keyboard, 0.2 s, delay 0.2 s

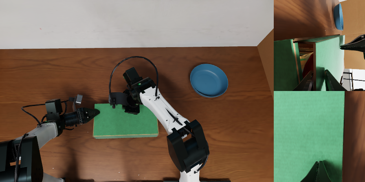R -48 793 268, -42 91 -4, -4 2 100, 0. L -179 809 249, 88 33 35, 39 -92 -11, 13. Camera 896, 1 91 41, 100 -1 0

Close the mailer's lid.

R> d1 L> x4
